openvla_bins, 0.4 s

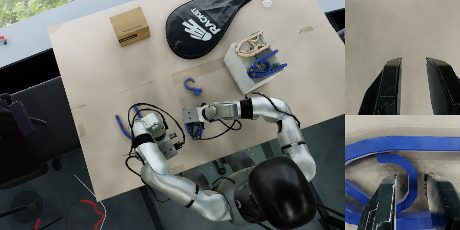R 84 22 938, -42 25 87, -17 -97 19, 21. L -27 120 862, 19 54 82, -88 46 -10, 18. Camera 942, 0 -18 -98

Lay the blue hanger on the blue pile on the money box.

128 127 128 128 128 128 28 128 128 128 128 128 128 55
